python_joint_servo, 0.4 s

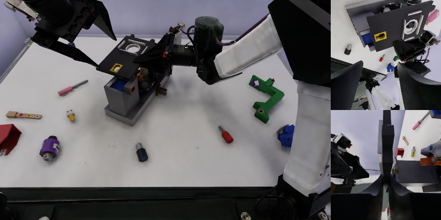R joints 24 115 60 50 -56 80, 360 24 166, 19 98 -5, 8 -7 -99, 8. L joints -28 88 93 -68 1 -87, 299 102 241, 39 -22 -89, 76 -47 45, 71. Camera -85 -25 483, 64 -4 -76, -3 -100 3
right.servo_j([0.411, 2.009, 1.045, 0.871, -0.970, 1.403])
right.gripper.move(0.008)
left.servo_j([-0.492, 1.543, 1.632, -1.194, 0.021, -1.517])
left.gripper.move(0.071)

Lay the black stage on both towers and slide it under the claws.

right.servo_j([0.381, 1.995, 1.002, 0.929, -0.983, 1.416])
right.gripper.move(0.000)
left.servo_j([-0.491, 1.514, 1.582, -1.209, 0.052, -1.523])
left.gripper.move(0.073)
